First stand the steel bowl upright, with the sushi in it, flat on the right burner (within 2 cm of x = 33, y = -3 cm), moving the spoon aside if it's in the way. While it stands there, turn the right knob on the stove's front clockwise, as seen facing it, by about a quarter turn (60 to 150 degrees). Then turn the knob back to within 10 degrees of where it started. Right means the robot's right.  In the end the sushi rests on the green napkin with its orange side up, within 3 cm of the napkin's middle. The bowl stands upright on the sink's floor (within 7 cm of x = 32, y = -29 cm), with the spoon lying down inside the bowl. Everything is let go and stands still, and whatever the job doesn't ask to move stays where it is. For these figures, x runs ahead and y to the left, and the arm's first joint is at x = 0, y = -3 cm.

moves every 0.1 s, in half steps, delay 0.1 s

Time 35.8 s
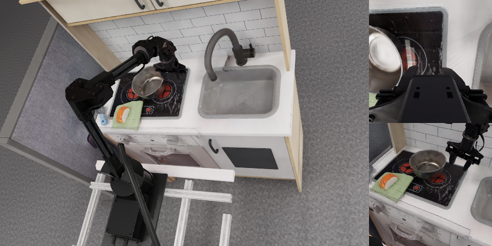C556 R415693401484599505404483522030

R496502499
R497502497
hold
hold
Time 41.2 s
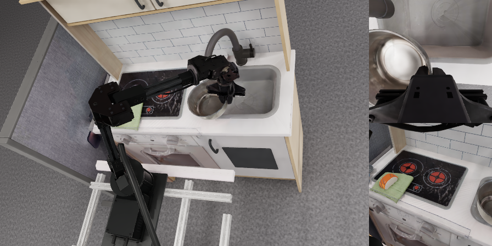C556 R462691369483598505404483522006

R597536534
R574546549
R551554557
R513564551
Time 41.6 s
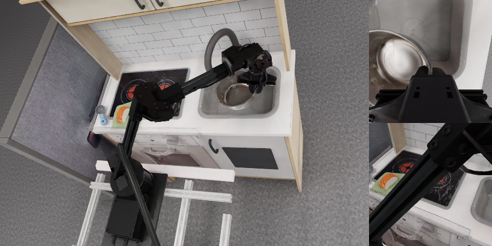C556 R479695376484598505404483523006

R483572547
R465572538
R458574524
R463572513
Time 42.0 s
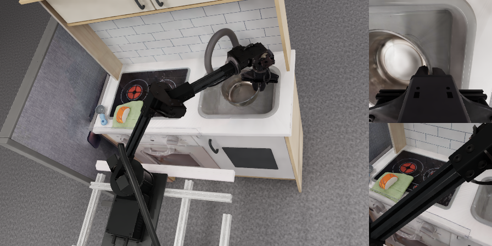C556 R476708383483599504404483522006

R473566509
R481552508
R486546505
R491532504
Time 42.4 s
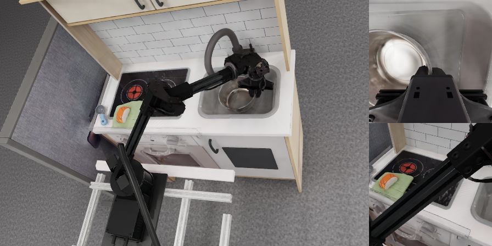C556 R473715384484599504404484522006

R491520502
R491514502
R493512502
R493512502
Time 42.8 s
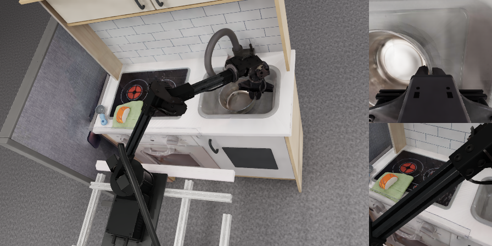C556 R473717384483599504404483522006

R493512504
R495508503
R498506501
R498504501
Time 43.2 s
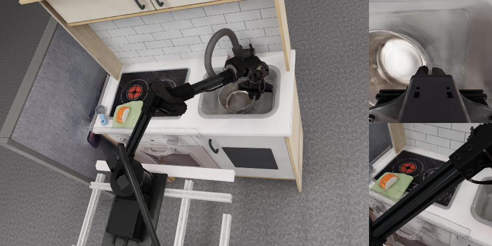C556 R472718385483598504404482522006

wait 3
R500502500500500500514
R500502500500500500512
R501500498500500500509
hold
